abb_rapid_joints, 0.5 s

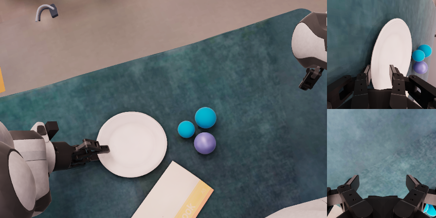R joints -8 -19 -27 -151 -12 133 70, 339 -479 203, 0 0 -100, -64 77 0, 84. L joints 2 20 -4 -144 -78 130 24, 398 94 32, -1 -77 -64, 0 -64 77, 34. Camera 41 44 988, 40 -16 -90, -37 -93 0
T_ROB_R: MoveAbsJ [-7.6,-19.0,-26.9,-150.8,-11.7,133.3,70.1], vmax, fine, tool0;
T_ROB_R: g_MoveTo 84.4;
T_ROB_L: MoveAbsJ [2.2,20.3,-4.1,-144.2,-78.1,129.8,24.4], vmax, fine, tool0;
T_ROB_L: g_MoveTo 33.6;

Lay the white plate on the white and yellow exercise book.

T_ROB_L: MoveAbsJ [2.1,20.5,-4.1,-144.1,-78.3,129.8,24.5], vmax, fine, tool0;
T_ROB_L: g_MoveTo 0.0;
